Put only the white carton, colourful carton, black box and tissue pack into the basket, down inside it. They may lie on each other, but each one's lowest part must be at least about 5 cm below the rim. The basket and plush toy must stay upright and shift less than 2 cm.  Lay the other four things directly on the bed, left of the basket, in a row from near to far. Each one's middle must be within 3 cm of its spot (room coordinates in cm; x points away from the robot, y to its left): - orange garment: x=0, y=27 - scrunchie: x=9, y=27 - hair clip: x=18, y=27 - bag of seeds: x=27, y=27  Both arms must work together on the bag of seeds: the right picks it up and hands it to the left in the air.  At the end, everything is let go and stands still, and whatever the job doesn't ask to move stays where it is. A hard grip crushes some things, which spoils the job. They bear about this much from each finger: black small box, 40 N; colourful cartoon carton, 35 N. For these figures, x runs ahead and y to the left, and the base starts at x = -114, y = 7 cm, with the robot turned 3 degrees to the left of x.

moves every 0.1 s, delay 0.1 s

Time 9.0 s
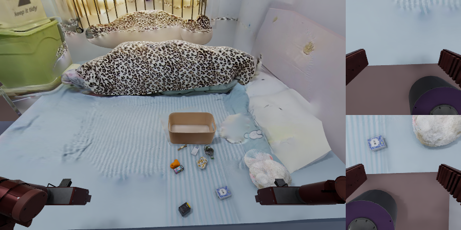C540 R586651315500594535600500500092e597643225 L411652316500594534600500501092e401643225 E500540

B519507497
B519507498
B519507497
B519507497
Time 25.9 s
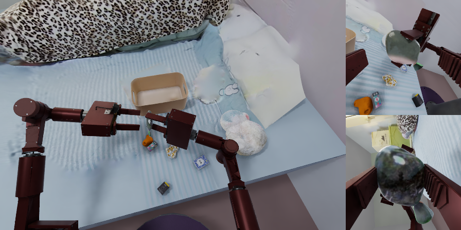C561 R481635321407500536494599485049e562635204 L474633320597523503514451414092e410638231 E500560

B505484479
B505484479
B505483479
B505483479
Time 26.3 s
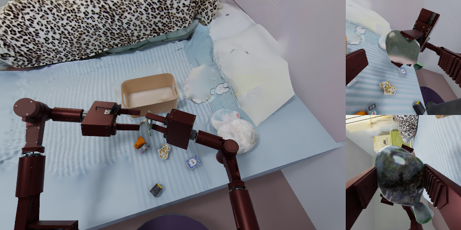C560 R478632321406500535494599485049e560633205 L471631320597523504515451414092e409635230 E500560

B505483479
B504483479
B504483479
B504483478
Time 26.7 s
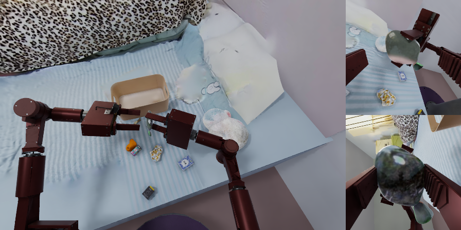C559 R481638324407500536494599485049e563638207 L474636323597523504515451414092e411641232 E500560

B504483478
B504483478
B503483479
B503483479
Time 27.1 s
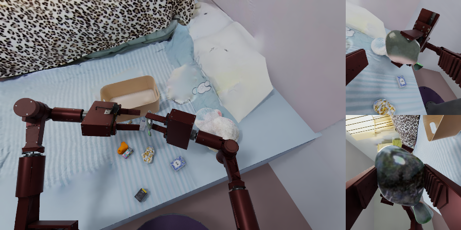C560 R479638324407500536494599485049e560638206 L472636323597523503514451414092e408641233 E500560

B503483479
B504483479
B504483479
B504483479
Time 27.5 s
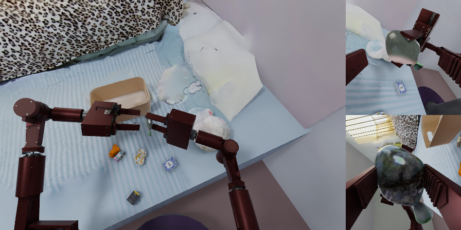C560 R477634322406500535494599485049e560634206 L470632321597523505516451414092e408637230 E500560

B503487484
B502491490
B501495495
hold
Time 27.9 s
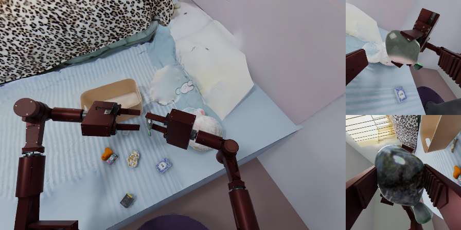C559 R481630322407500536494599485049e562630205 L474628321597523504515451414092e410633230 E500560

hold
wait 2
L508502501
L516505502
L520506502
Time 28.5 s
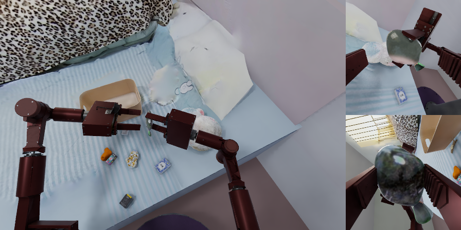C560 R479635322406500534494599485049e563635206 L475634321597523506517451415092e411638230 E500560

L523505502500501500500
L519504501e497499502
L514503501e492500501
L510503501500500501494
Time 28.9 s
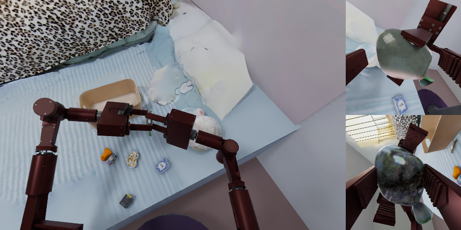C560 R479635322406500534494599485049e563635206 L484636322597522505515451414092e413637230 E500560

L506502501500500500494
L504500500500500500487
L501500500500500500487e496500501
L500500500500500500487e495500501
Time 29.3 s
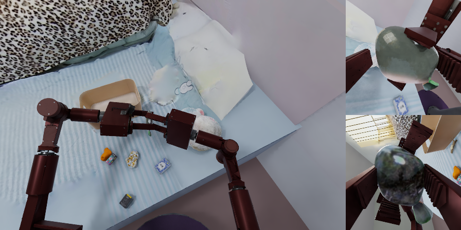C560 R479635322406500534494599485049e563635206 L485636322597523505516451414077e412637230 E500560

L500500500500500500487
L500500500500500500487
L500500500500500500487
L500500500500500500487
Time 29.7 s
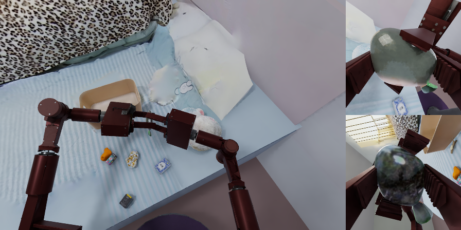C560 R479635322406500535494599485049e563635206 L485636322597523504515451414057e412637230 E500560

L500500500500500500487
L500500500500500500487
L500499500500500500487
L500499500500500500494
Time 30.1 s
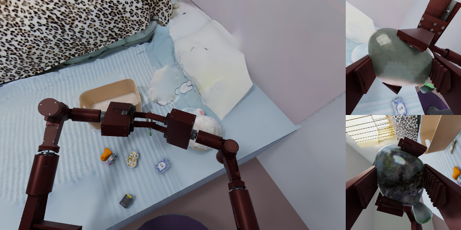C560 R479635322406500535494599485049e563635206 L486636322597523504515451414051e412637230 E500560

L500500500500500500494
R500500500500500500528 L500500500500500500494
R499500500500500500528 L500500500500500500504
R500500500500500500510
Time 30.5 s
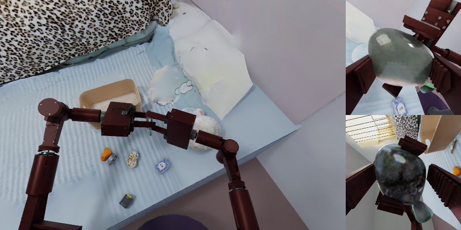C560 R479635322406500535494599485076e563635206 L486636322597523504515451414051e412637230 E500560

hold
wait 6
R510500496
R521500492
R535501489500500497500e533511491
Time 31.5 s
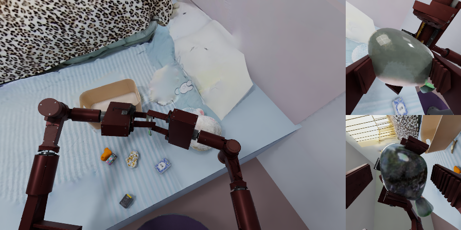C560 R483634321406500534494599485076e567636205 L486636322597523504515451414051e411637230 E500560

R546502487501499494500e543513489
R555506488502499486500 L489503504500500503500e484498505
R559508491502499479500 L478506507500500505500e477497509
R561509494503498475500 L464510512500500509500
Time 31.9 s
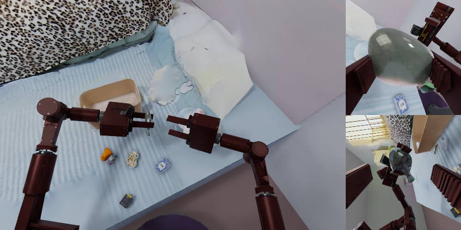C560 R506636316407517533513598486076e584640203 L481638323596527505518451415051e406636232 E500560

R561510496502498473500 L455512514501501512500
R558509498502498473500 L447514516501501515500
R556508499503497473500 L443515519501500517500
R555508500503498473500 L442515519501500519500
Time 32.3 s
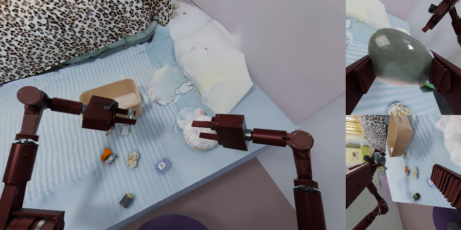C560 R531640314420551531551585490076e605641211 L459644330589546504527456414051e394632239 E500560

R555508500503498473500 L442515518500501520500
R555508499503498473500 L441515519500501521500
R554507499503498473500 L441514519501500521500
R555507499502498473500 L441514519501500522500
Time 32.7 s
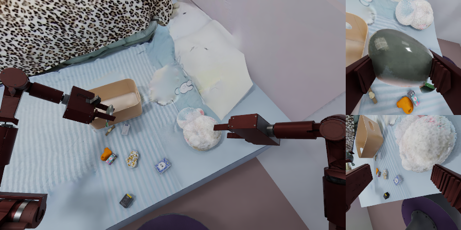C560 R555644314446578532581558495076e621637221 L434651337570571503538467414051e381624249 E500560

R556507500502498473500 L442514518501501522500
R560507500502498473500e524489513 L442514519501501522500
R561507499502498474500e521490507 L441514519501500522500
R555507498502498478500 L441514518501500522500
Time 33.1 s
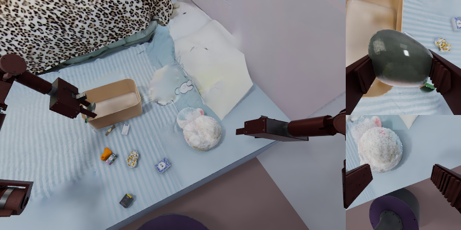C560 R580647314480592533598522499076e633632227 L409658345542591503546482413051e373616256 E500560

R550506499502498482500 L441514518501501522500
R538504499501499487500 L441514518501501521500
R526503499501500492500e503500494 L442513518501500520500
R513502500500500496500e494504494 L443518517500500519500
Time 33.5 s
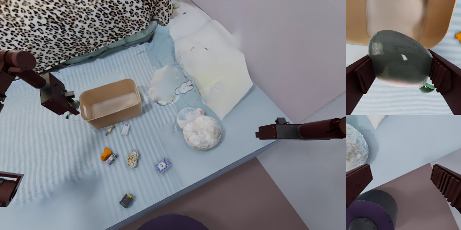C560 R597649314499593535600500502076e640629226 L383665353511599504548498412051e369609261 E500560

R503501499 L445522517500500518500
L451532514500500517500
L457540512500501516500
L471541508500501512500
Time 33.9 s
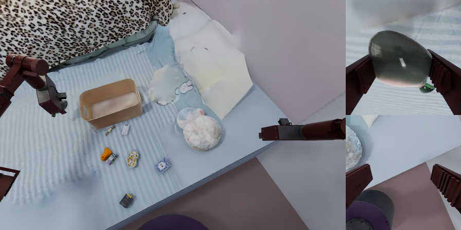C560 R598649313500594535600500501076e638630225 L360678359484599504546511412051e370605264 E500560

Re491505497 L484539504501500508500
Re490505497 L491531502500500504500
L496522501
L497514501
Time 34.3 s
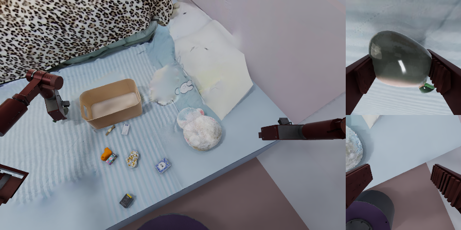C560 R598649313500594535600500502076e637631225 L355692360478597504545514412051e374606266 E500560

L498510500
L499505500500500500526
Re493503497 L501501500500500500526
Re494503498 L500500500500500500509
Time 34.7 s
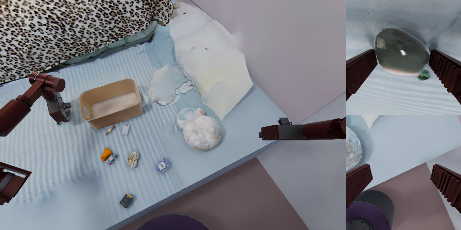C560 R598649313500594535600500502076e636631225 L354694360478597504545514412076e375606267 E500560

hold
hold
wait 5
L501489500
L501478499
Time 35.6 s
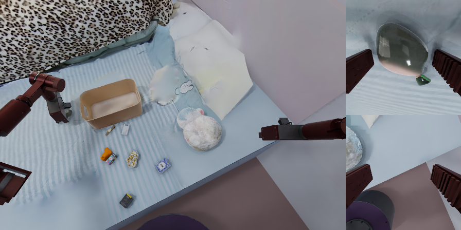C560 R598649313500594535600500501076e635631225 L355692360478597504545514412076e374607265 E500560

L511477486503498496494
L522478473506495491494
L530488462510493486487
L534498454512490483487
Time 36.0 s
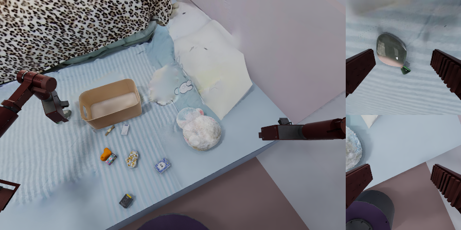C560 R598649313500594535600500501076e635631225 L365683352490599513553517417065e366613250 E500560

L537503454512489482487
L536505457512490481487
L539505463512490481487
L542505467512489481487
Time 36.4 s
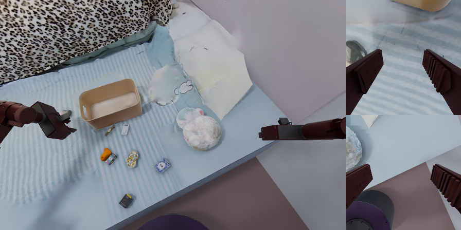C560 R598649313500594535600500502076e635631225 L380683334513594533570514430046e362625220 E500560

L547505473512489480488
L553504480513489480492
L552504488511490484500
L547504494508492487500
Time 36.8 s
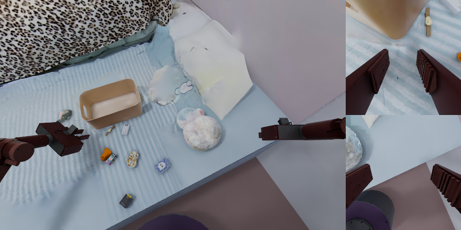C560 R598649314500594535600500502076e635631225 L402684326531579553583504445034e371632197 E500560

L536503497506495490500
L525501499504497494500
L512501499502499497500
L504501499
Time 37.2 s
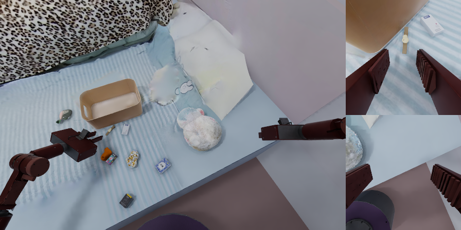C560 R598649313500594535600500502076e635631225 L414684327536572560586499449034e380636190 E500560

hold
hold
hold
L501505505503502498500
L503511511506505496500
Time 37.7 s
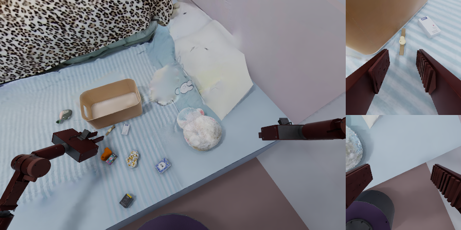C560 R598649313500594535600500501076e635631225 L415685327538570561585499447034e380636190 E500560

L506516514507505495500
L508517517507504495500
L509514515503502497500
L507511512
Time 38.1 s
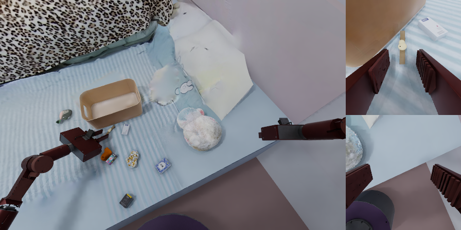C560 R598649313500594535600500502076e635631225 L417692333545562564582499443034e379635193 E500560

L506507508
L505505506
L503503503
hold
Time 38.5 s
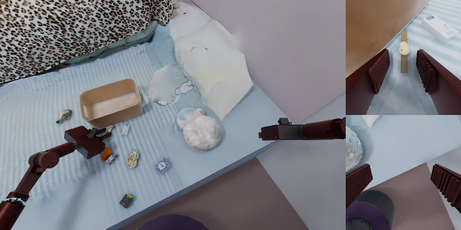C560 R598649313500594535600500502076e635631225 L419694336546562564582499443034e380636196 E500560

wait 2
L500501500
L500502500501501500500
L500503499
L499503499
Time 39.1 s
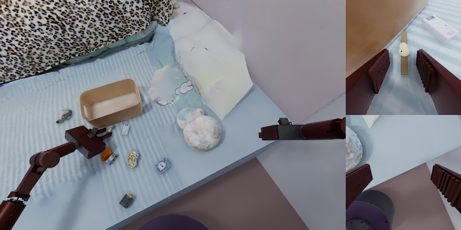C560 R598649313500594535600500502076e635631225 L419695337546561564581500442034e380636197 E500560

L500502500
L500500500
hold
hold
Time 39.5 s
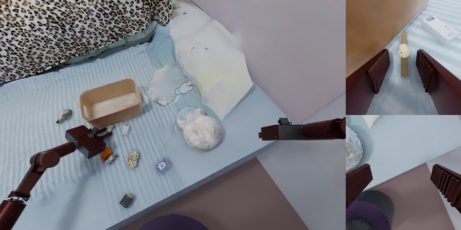C560 R598649313500594535600500502076e635631225 L419695337546561564581500442034e380636197 E500560

hold
L500500500500500500494
L500499500500499500494
L500499500500499500488
L500500500500500500488
L500500500500500500488
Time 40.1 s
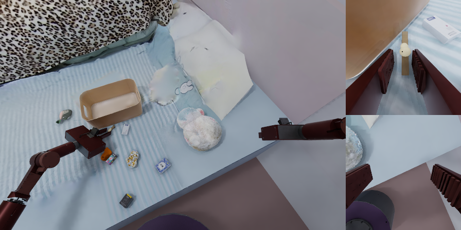C560 R598649313500594535600500502076e635631225 L419695337546561565582500442019e380636197 E500560

L500500500500500500490
L500500500500500500492
L500500500500500500494
L500500500500500500495
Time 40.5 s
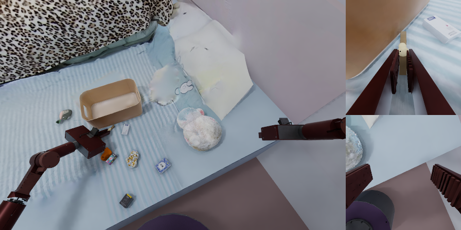C560 R598649313500594535600500502076e635631225 L419695337546561565582500442008e380636196 E500560

L500500500500500500495
L495492493500500500495
L489485485500500500504
L479479476499500501500
L470472471498499501500
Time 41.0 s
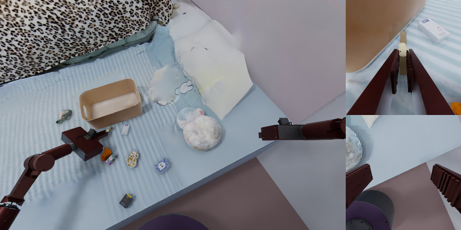C560 R598649313500594535600500501076e635631225 L415689331546562564582499442008e376634191 E500560

L455478477497498502500
L444485484496498503500
L439493495496498503500
L436500504496497503500
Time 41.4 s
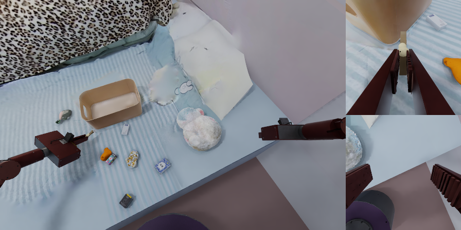C560 R598649313500594535600500502076e635631225 L393682323542567562583499445008e366629186 E500560

L438505510496497503500
L438508513496498503500e475488522
L450511516497498502500e482491525
L462514519
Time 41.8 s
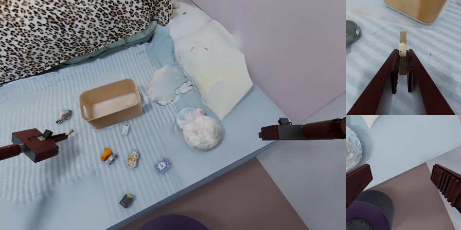C560 R598649313500594535600500502076e635631225 L366686328536572559585500448008e357625193 E500560

L483514517
L499515513
L504511510
L504507507
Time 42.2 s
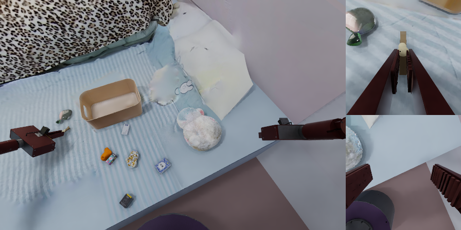C560 R598649313500594535600500502076e635631225 L363692334536572559586499448008e356625200 E500560

L502503503500500500520
L501500501500500500520
L500500500500500500506
hold
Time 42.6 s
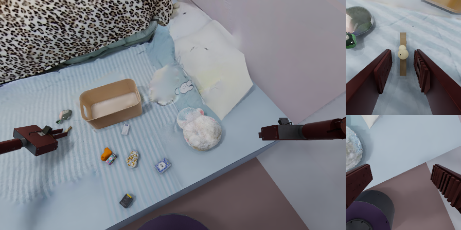C560 R598649313500594535600500502076e635631225 L363693335536572559585499448027e357625201 E500560

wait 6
L501488500
L502476500
L521475493497499502540
L540479485494499504540
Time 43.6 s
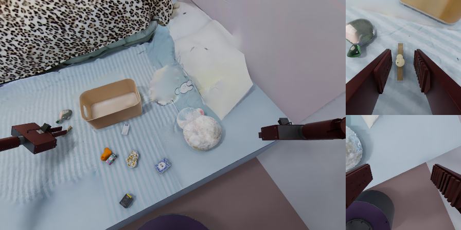C560 R598649313500594535600500502076e635631225 L367685334534574558587499450049e357625200 E500560

L551490480491499506532
L557498478488497506514
L560501478487497507500
L560502479487498508500
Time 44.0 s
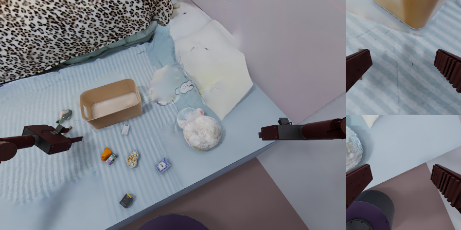C560 R598649313500594535600500502076e635631225 L391684324526586545589498454081e361627201 E500560

L560501480486497508500
L560501479485496508500
L561501479486497507500
L561500480486497507500
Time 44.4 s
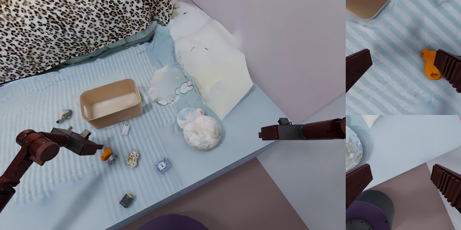C560 R598649313500594535600500502076e635631225 L417684314513596526591498459081e375633213 E500560

L562500480486497507500
L560500480487497507500
L557499481489498505500
L551500484491499504500
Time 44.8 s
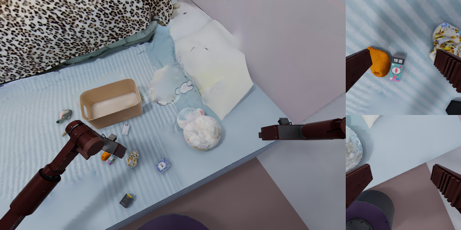C560 R598649313500594535600500501076e635631225 L442685305503600506593500464081e394636226 E500560

L539500488494499503500
L528499491497499502500
L514499496
L504500499
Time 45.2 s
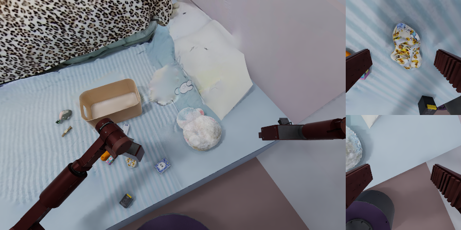C560 R598649313500594535600500501076e635631225 L454685301499600500594501465081e404636230 E500560

hold
hold
L500511498
L500522495499499499500
L500525495
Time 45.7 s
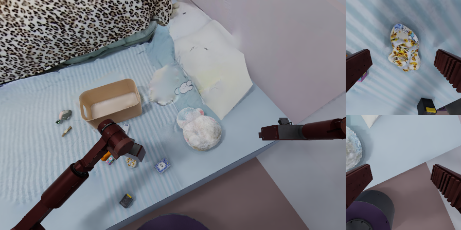C560 R598649313500594535600500502076e635631225 L455689301500600500594500466081e405636229 E500560

L501522498
L500516499
L500511499
L500505500500501500494
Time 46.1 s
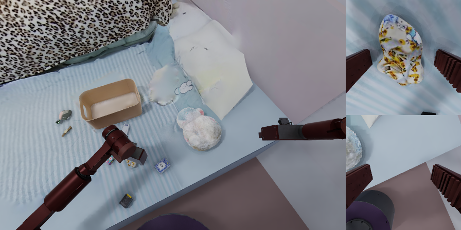C560 R598649313500594535600500502076e635631225 L455696300501600499594499467081e404637227 E500560

L500501500500501500494
L500500500501500500488
L500500500500500500488
L499501500500500500488
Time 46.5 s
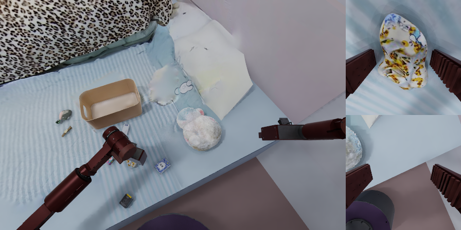C560 R598649313500594535600500502076e635631225 L454696301500600500594500466067e404637227 E500560

L500500500500500500488
L500500499500500500488
L500500500500500500488
L500500500500500500488
